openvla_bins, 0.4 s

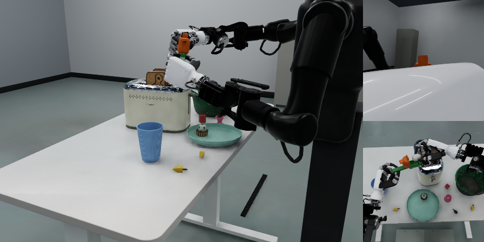R 9 -271 1176, 1 13 -99, -99 -10 -3, 26, tips -45 122 184, -47 170 203, -49 123 148, -68 130 137, -88 137 128. L 4 -210 1098, 12 -74 67, -98 -19 -3, 14, tips 36 116 189, 39 168 200, 43 125 148, 65 130 141, 85 134 133. Camera 403, 0 -95 -31

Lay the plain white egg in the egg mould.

127 135 128 142 127 130 0 128 128 128 128 128 128 128 128 128 128 128 128 128 128 128 128 128 128 128 128 128 0 128 128 128 128 128 128 128 128 128 128 128 128 128 128 128
